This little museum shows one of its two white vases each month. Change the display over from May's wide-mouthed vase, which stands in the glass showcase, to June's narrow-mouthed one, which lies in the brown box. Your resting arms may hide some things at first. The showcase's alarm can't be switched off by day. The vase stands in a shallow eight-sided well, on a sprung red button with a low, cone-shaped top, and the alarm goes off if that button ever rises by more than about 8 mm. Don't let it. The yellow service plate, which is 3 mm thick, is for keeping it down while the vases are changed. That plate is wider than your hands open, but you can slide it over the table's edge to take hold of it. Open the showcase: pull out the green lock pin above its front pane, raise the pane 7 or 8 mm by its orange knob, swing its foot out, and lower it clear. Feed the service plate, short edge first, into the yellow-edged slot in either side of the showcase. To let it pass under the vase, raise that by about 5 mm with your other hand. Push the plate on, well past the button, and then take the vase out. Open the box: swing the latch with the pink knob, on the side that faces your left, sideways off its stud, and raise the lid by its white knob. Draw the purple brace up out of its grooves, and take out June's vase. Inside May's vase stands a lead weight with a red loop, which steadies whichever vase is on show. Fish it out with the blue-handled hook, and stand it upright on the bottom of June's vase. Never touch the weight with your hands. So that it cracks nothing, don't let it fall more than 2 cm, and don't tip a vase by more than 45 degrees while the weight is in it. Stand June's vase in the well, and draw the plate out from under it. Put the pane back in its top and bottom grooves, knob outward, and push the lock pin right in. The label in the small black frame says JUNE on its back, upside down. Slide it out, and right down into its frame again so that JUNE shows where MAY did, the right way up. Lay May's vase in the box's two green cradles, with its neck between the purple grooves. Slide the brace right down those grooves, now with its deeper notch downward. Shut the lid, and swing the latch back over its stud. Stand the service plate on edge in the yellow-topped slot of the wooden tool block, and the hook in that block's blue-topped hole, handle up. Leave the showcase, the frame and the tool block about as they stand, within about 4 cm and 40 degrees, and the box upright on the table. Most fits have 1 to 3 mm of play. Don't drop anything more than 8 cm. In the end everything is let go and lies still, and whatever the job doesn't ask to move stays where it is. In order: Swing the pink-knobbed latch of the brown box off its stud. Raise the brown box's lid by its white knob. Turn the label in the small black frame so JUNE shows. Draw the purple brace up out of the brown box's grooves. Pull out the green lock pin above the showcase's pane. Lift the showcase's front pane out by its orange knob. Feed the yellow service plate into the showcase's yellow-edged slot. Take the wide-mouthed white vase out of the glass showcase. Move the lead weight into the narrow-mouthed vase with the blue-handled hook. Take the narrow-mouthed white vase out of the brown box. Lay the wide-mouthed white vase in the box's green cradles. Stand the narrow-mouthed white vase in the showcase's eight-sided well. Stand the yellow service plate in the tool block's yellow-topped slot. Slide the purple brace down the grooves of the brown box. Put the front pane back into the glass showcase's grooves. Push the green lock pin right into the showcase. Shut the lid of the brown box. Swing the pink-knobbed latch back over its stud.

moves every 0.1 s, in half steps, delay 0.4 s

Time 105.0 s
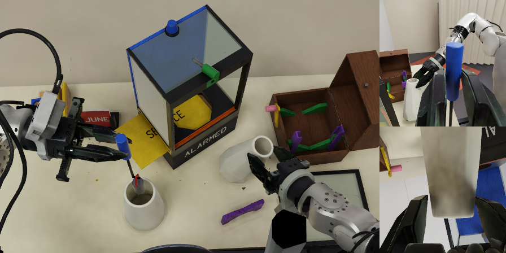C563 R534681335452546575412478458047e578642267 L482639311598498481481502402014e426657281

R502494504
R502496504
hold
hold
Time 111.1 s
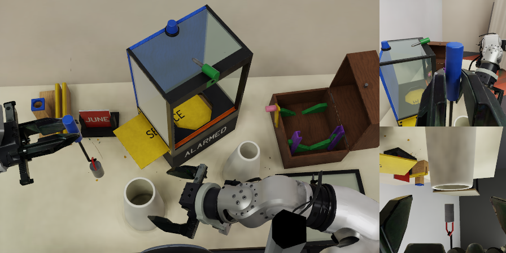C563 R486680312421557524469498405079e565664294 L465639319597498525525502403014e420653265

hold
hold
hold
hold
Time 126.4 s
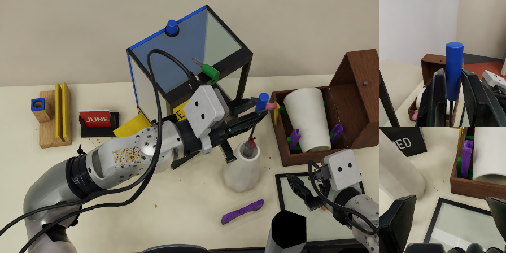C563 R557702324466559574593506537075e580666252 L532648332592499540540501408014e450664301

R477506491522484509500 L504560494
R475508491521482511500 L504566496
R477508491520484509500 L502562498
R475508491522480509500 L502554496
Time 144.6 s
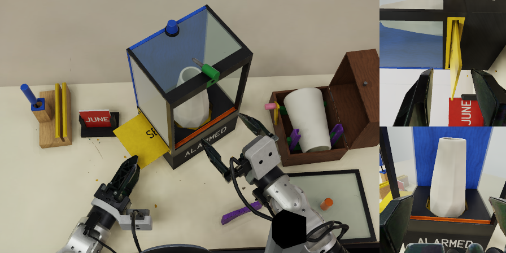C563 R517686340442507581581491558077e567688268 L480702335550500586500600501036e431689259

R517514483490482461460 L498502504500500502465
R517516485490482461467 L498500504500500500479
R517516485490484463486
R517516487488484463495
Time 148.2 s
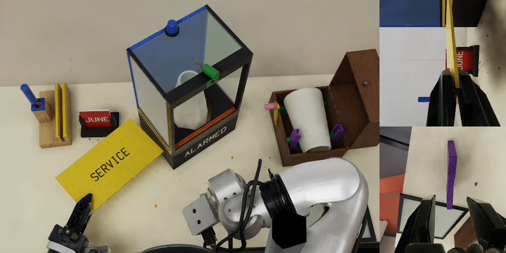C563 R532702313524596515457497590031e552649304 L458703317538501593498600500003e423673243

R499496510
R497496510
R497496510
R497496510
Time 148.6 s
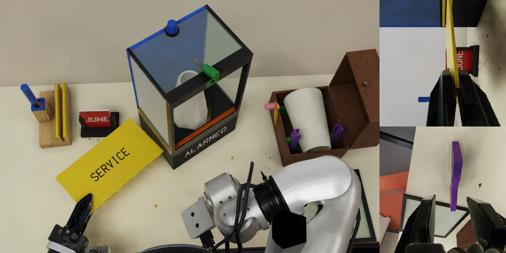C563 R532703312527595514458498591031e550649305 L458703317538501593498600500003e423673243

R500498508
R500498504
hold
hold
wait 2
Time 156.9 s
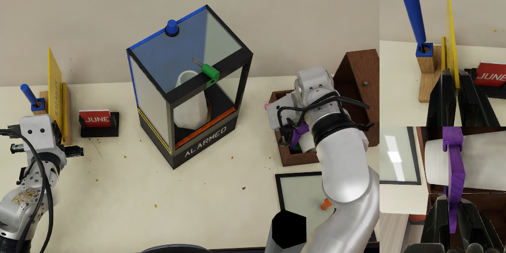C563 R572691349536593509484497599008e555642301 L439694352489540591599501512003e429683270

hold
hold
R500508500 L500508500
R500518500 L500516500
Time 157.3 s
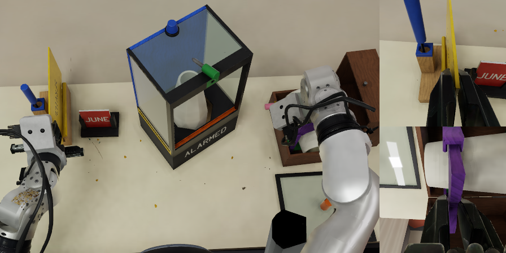C563 R573693349531595508485497599008e555643301 L439694351489540591599501512003e429684270

R500526502 L498520502
R500528502 L498520502
R502518502 L496512502
R502506502 L498506502
R502504500502500500523 L498502502500500500538
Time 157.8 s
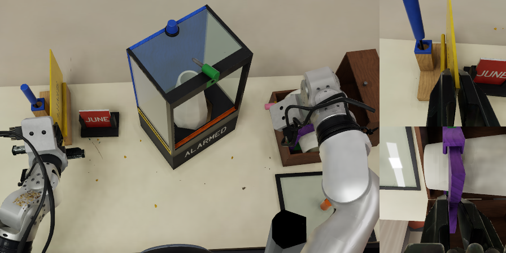C563 R573695349531595508485496599008e555644301 L439695351489540591599501511003e429684269

R502504500502500500523 L498500502500500500538
R502504498498500500516 L496502500500500500528
R502502496 L496502500500498500509
L496500500
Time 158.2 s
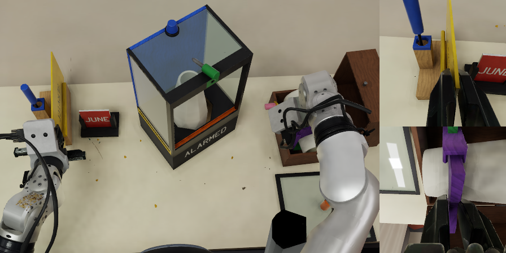C563 R573697350530595508485496599010e555646302 L439697351489540591599501511008e429685269

hold
hold
hold
hold
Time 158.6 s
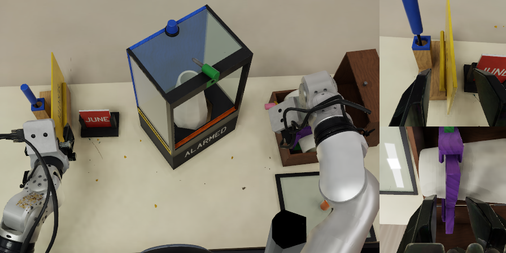C563 R573697350530595509485495599029e555646302 L439697351489540591599501511040e429685269

hold
R492478498 L504488474
R484454497 L507476446
R484450499 L513472445
R495456478506500506500 L515464443
R501462456507498514500 L516462437
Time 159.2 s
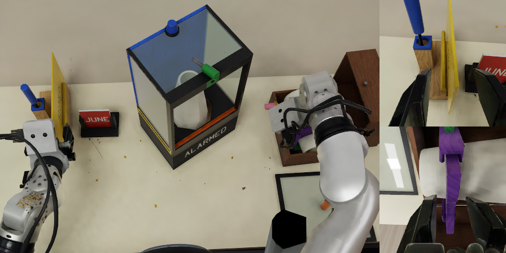C563 R573697350530595509485496599029e555645301 L439698351488540591599501512040e429685268

R498470458507496514500 L515468445
R495498452503494516500 L512478471
R507514442503498520500 L507490490
R514520431502500526500 L502500496
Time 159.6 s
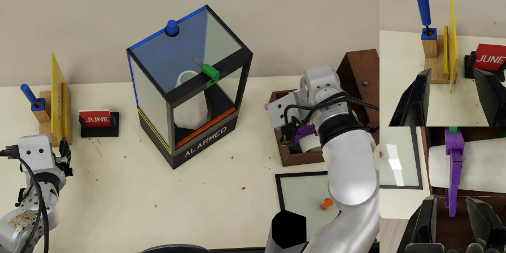C563 R572689347528596509485495599029e558641298 L439694341487541591599502513040e427684262

R501514456501496518500 L502502496
R498526464499496516516 L502502498
R504540460495500514516 L502502498
R511548451495504516509 L502504498
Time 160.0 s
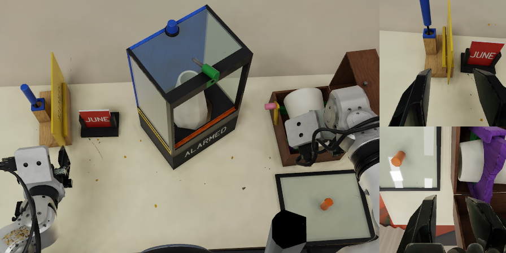C563 R575689336517598510488492599029e568637288 L441690336488539591599501512040e426683257

R506536466495502512500
R497532476499500510500
R493532480500500506500
R491530479
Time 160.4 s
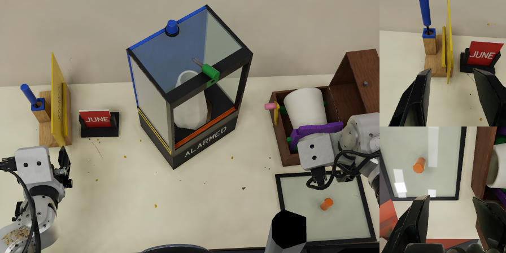C563 R578696327507599508490493599043e573638280 L441690336488539591599501512040e426683257

R493526484502500504500
R497520488
R498516492
R496514494
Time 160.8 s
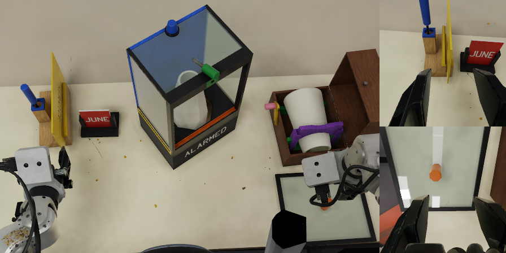C563 R578702321502600506491495599044e575639277 L441690336489539591599501512040e426683257

R498514494
R498514492500500502500
R500514492
R500508496
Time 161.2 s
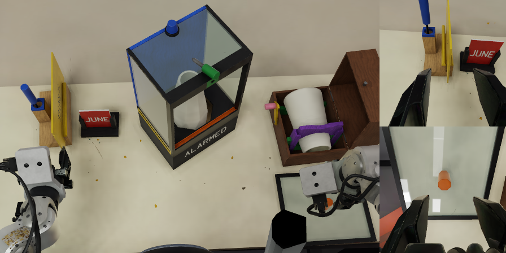C563 R577706318500600506492494599044e575640276 L441690336489540591599501512040e426683257

hold
hold
hold
hold
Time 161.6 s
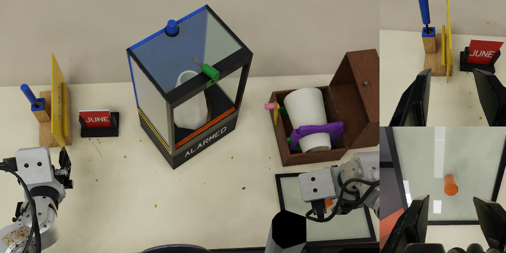C563 R577708316500600505492495600044e576640275 L441690336489540591599501512040e426683257

hold
hold
hold
hold
hold
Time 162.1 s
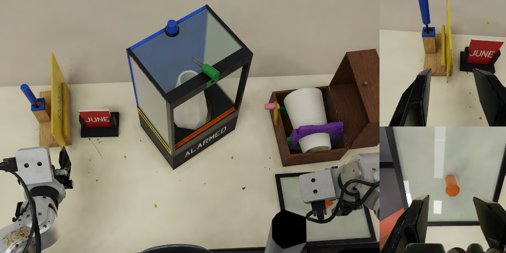C563 R577709316499600505492495600044e576641275 L441690336489540591599501512040e426683257

R500520500
R500540502
R500554502
R504554504498504498500
R504534502
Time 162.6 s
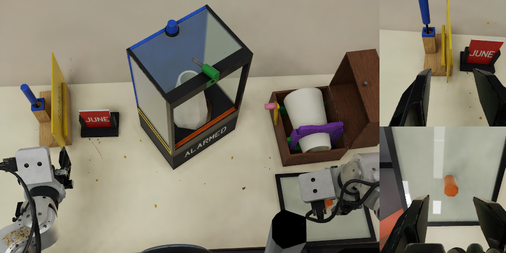C563 R577709316499600506492494600044e576641275 L441690336489540591599501512040e426683257

R506514502
R506502500500504500460
R504502498500502500460
R502502498500502500470
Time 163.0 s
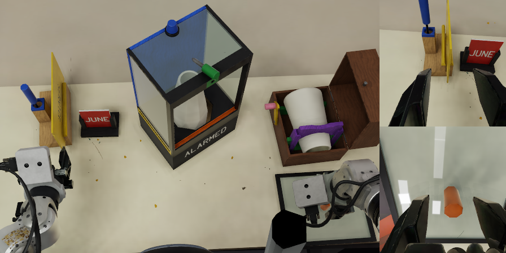C563 R576718317500600505490495599044e575643280 L441690336489540591599501512040e426683257

R502500498500502500485
R502500498500502500485
R502500498500502500485
R482466493498506500490
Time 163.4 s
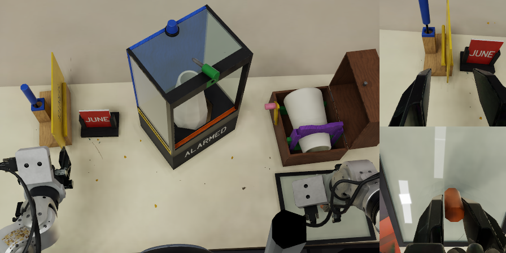C563 R577718317500600505491495599016e574644281 L441690336489540591599501512040e426683257

R465432488498510500490
R437436480496514502490
R421464475496516502490
R415482473496520502490
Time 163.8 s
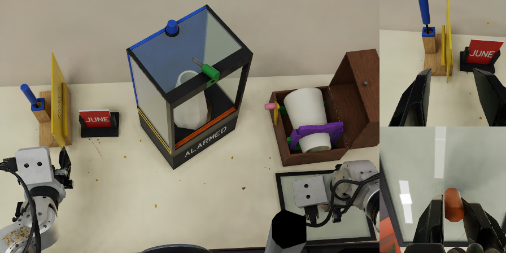C563 R577718317500600505492495600016e574643280 L441690336489540591599501512040e426683257

R443486485498514500490
R443486489502514502490
R434484492506518504490
R414482489506520508490
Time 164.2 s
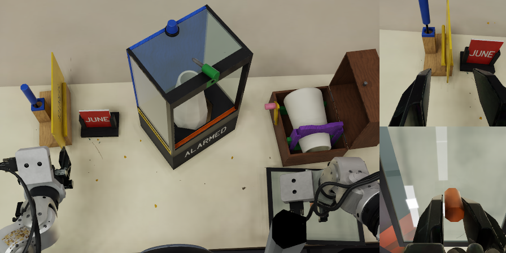C563 R567709313500600504503496600016e575640277 L441690336489540591599501512040e426683257

R442486491504514506490
R442486495507516510490e491506520
R432482504513520515490e491510522
R432482504513518515490
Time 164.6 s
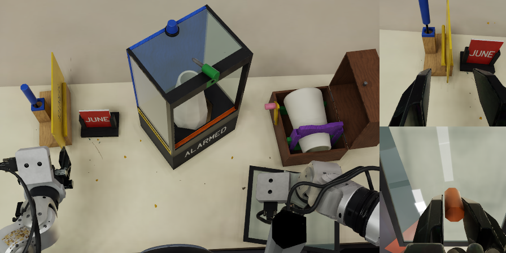C563 R556707311499600506514494599016e573639281 L441690336489540591599501512040e426683257

R433476512519518519490
R435478516523520523490
R435480520524520529490
R438478524524518533490
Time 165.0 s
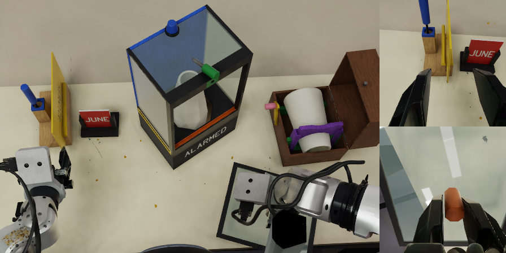C563 R545706309494599510526491596016e571639285 L441690336489540591599501512040e426683257

R450478531526516536490
R458474536530514536490
R462472536530512536490
R464470538532512536490
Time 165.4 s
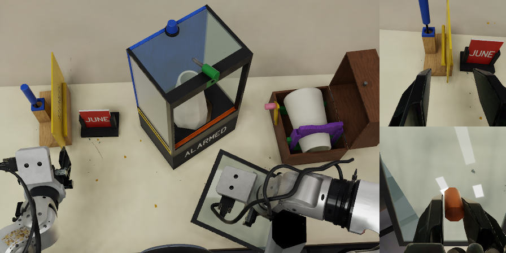C563 R535705311484596524539484591016e570640287 L441690336489540591599501512040e426683257

R470466542534512536490
R471464542534510536490
R475460543534510536490
R478460539532508536490
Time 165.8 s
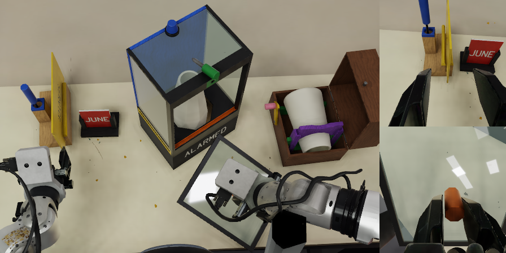C563 R529704315470587539553481583016e572642283 L441690336489540591599501512040e426683257

R482456539532510538490
R482454539532508538490
R486452541534510538490
R488448539534510536490
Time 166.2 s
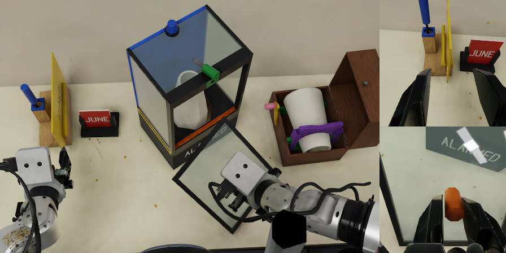C563 R525702322459572556565480573016e575644280 L441690336489540591599501512040e426683257

R488446537534510536490
R486444535534510538490
R488442535532510538490
R492438534532510538490
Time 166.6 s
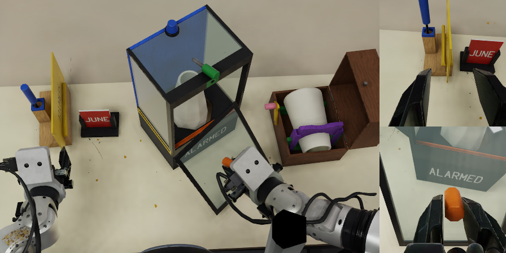C563 R523699328451553569575484565016e576646279 L441690336489540591599501512040e426683257

R494436534532512538490
R492434532534512538490e495538512
R491446522527506526490e498528506
R493458512519500513490
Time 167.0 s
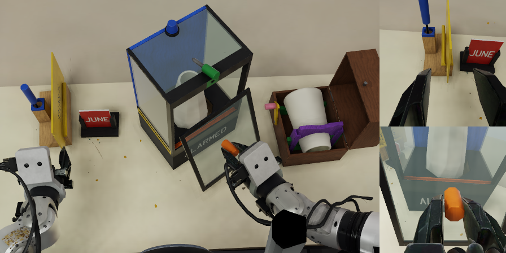C563 R521693335450531581583491555016e576650280 L441690336489540591599501512040e426683257

R492462506514496505490
R490476499508496502490
R490480497508496502490
R490480497508496502490
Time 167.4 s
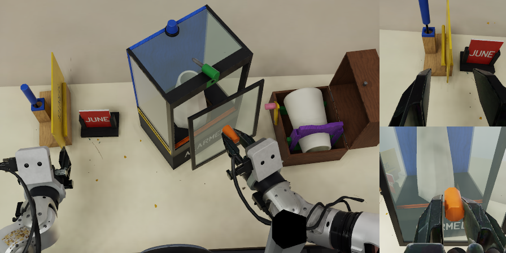C563 R520689340453513587588499547016e575656282 L441690336489540591599501512040e426683257

R490482497506496502490
R494488498
R496494498
hold
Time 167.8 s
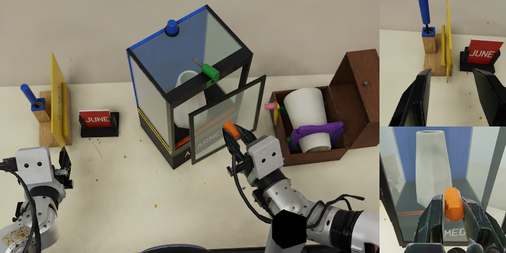C563 R520687341453511588588498547016e575656282 L441690336489540591599501512040e426683257

hold
hold
R491500510
R485500519
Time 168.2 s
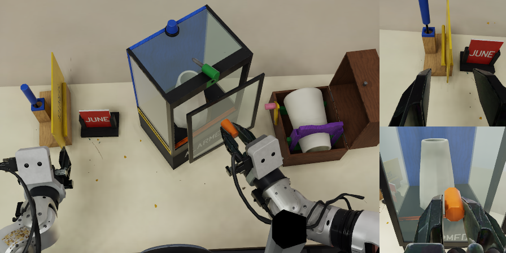C563 R519685341452508587587498549016e575656282 L441690336489540591599501512040e426683257

R482502527
R486506529
R493504522
R501502514
R506502508
R498500502
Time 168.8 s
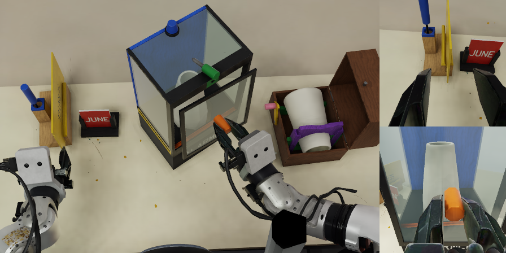C563 R515684343450507586587498550016e574657285 L441690336489540591599501512040e426683257

R492500498
R488500493
R485500489
R488498493
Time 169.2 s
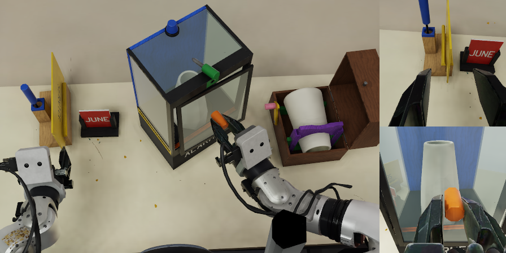C563 R514685345451508587587498549016e573658286 L441690336489540591599501512040e426683257

R492500496
R494498504500490498490
R492498508500482498490
R493498510500484500490
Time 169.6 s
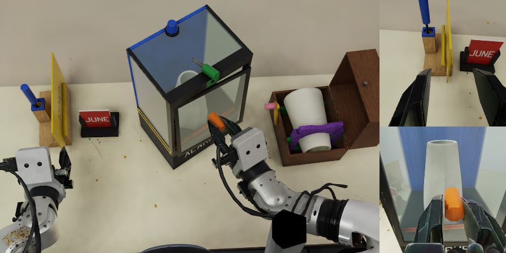C563 R513685344452508587588498548016e572658287 L441690336489540591599501512040e426683257

R498496508500492502490
R498496504
R500496504
R500496504
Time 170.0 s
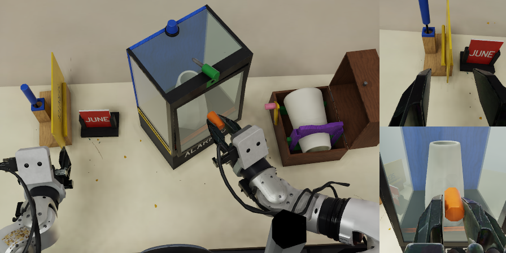C563 R513685345448509585585497552016e572657287 L441690336489540591599501512040e426683257

R500496504
R500496502
R500496502
R500496502
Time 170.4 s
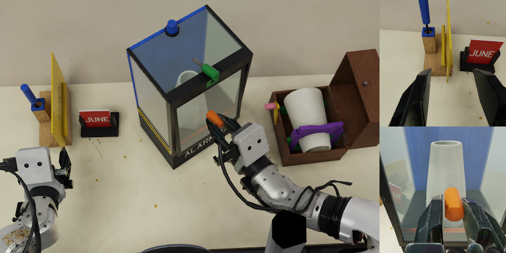C563 R512685345446509584584498554016e572657287 L441690336489540591599501512040e426683257

hold
hold
hold
hold
R500494502
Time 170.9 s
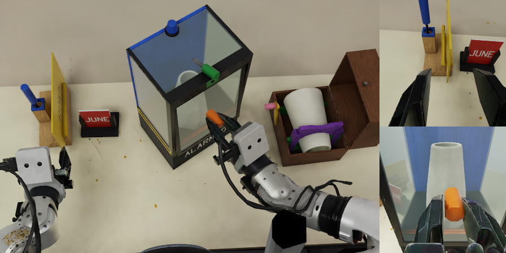C563 R512684345446508584584498554016e572657287 L441690336489540591599501512040e426683257

R500486502
R500480500
R500480498
R498488498
hold
R498502502504500502490
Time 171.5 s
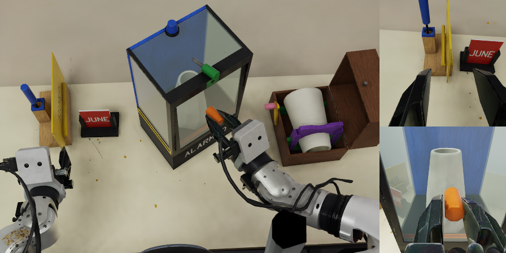C563 R512682346446507584584498554016e572656287 L441690336489540591599501512040e426683257

R496502506508500504490
R496502508512500507490
R496502508514500507490
R498502504510500505490
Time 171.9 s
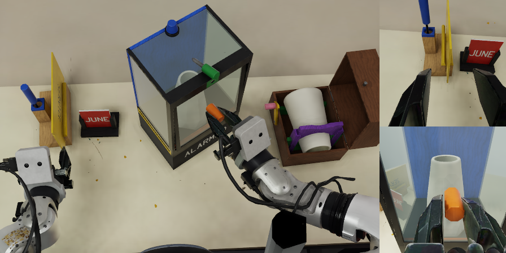C563 R512680346446508584584498554016e572655287 L441690336489540591599501512040e426683257

hold
hold
hold
R500512500
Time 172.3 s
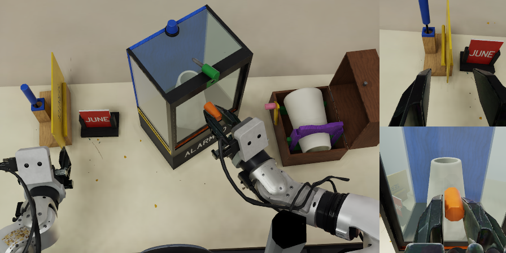C563 R511680347446502584584499554016e571658288 L441690336489540591599501512040e426683257

R500520500
R500516500
R502510496498500498490
R504510492494500496490
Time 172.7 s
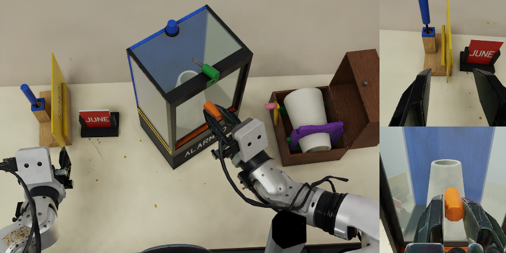C563 R510680348446499584584499554016e571659288 L441690336489540591599501512040e426683257

R507510490494500496490
R507510488492500496490
R506510492494500496490
R502508494
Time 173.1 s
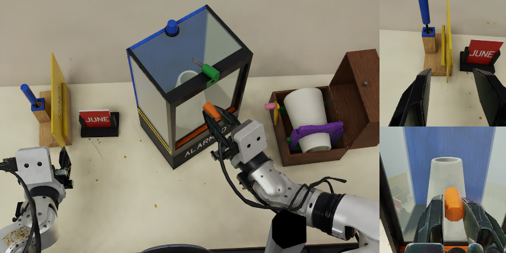C563 R510681348445498584584499555016e571660289 L441690336489540591599501512040e426683257

R500510500
R498512504498502498490
R498514504
R500512504
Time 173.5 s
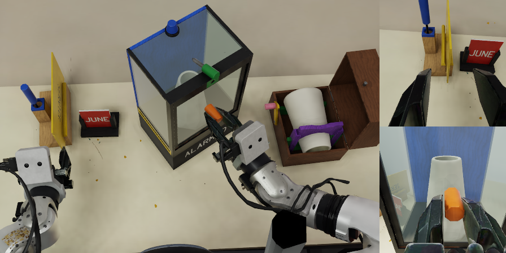C563 R511681347445500584584498555016e571659288 L441690336489540591599501512040e426683257

R500508500
R500506500
R500506500
R500506498
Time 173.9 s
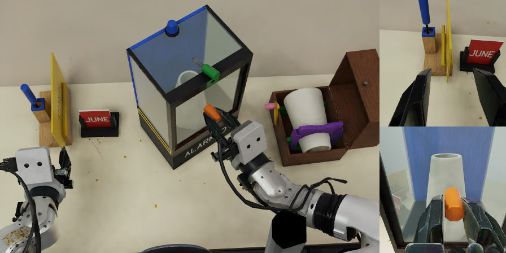C563 R511682347446500584584498554016e571660288 L441690336489540591599501512040e426683257

R500506498
R500506500
R500506500
R500504500
R500504500
R500504500
R500504500
R500504500
R500504500
R500504500
hold
R500504500500500500521
R500502500500500500521
R502496500500500502516
R502486500
R500488500
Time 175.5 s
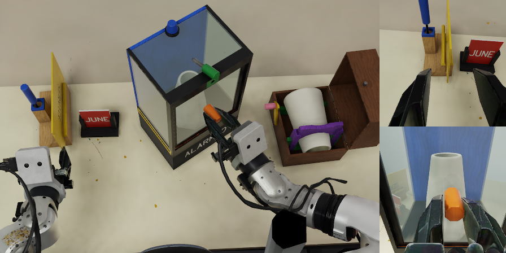C563 R511683347446501584584498554018e571660288 L441690336489540591599501512040e426683257

R498490500
R500492500
R517490477
R535488452
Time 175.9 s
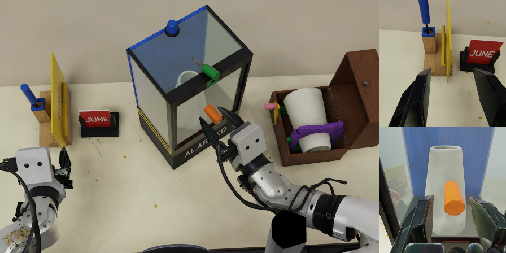C563 R511684347446502584584497554035e571660288 L441690336489540591599501512040e426683257

R531492450
R506462468
R494430492498496500500
R494410504494498498500
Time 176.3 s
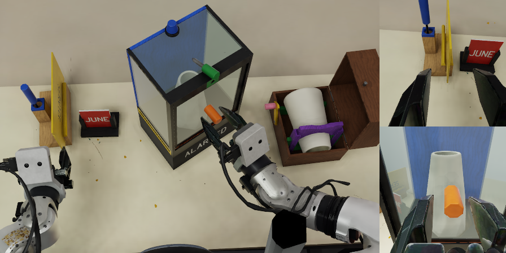C563 R513682345446501584584498554035e572658287 L441690336489540591599501512040e426683257

R492412506490498499500
R492416508488500499500
R493416510488500499500
R498452508490502497500
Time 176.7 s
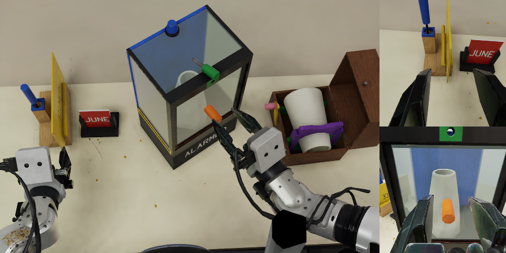C563 R516672342446499584584496554035e575651281 L441690336489540591599501512040e426683257

R504490506492502498500
R510510509494504500500
R510506509
R508504508
